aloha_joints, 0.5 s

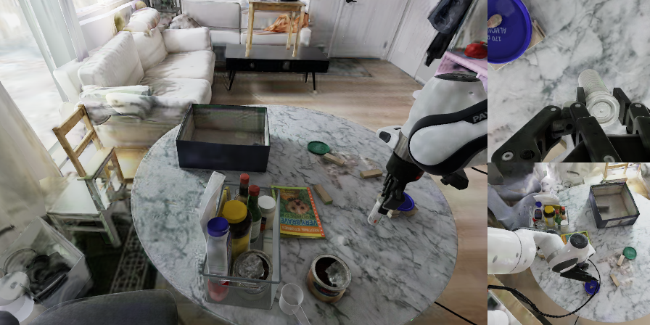R joints -6 10 -10 -137 5 147 -49, 482 -143 97, -1 0 -100, -47 88 1, 34. Camera 369 454 597, 59 -51 -63, -63 -78 5
[-0.112, 0.170, -0.173, -2.384, 0.089, 2.569, -0.855, 0.38]

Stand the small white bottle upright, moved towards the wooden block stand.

[-0.126, 0.201, -0.171, -2.406, 0.106, 2.623, -0.884, 0.00]
